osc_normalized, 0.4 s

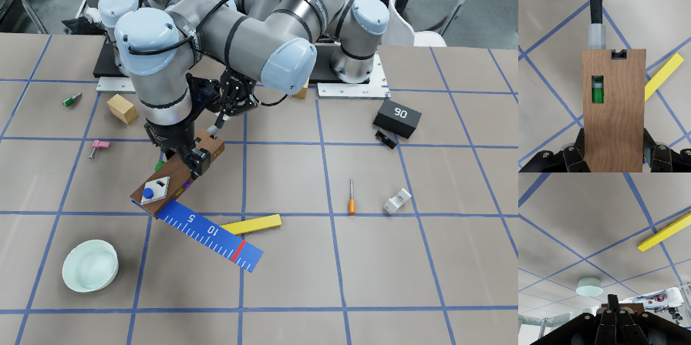R 421 -60 225, 58 -42 -70, 58 81 0, 0. L 543 -127 231, 2 -1 -100, 58 81 0, 63. Camera 891 -2 803, -51 5 -86, 1 100 5

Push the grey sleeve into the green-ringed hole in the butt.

[0.035, -0.025, 0.003, 0.000, 0.000, 0.000, 1.00, 0.000, 0.000, 0.000, 0.000, 0.000, 0.000, 0.48]
